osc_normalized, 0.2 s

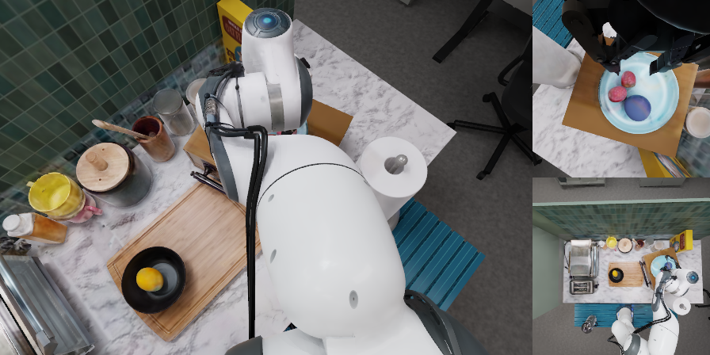R 479 -366 214, 2 -3 -100, 83 55 0, 70. Camera 207 -92 938, 26 -24 -94, -71 -70 -1

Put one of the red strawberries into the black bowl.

[0.000, -0.038, -0.004, 0.008, 0.001, -0.030, -0.63]
